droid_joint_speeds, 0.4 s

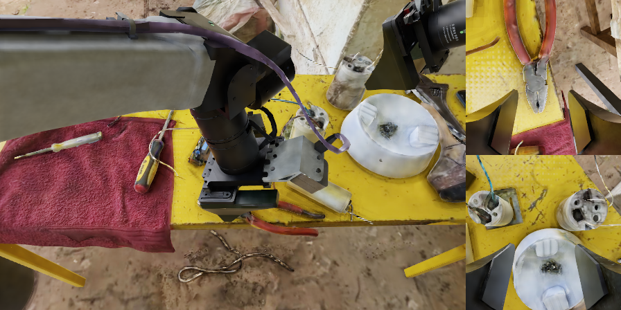R joints -2 98 80 -41 -33 -41, 408 -252 150, 47 53 -71, 75 -67 -1, 71. L joints -48 116 91 -58 22 55, 230 -6 54, -22 -32 -92, -95 27 14, 60. Camera 37 17 479, 54 -5 -84, -5 -100 3

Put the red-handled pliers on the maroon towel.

[0.00, 0.00, 0.00, 0.00, 0.00, 0.00, 0.18, -0.02, -0.01, -0.17, 0.22, -0.01, -0.03, 0.30]
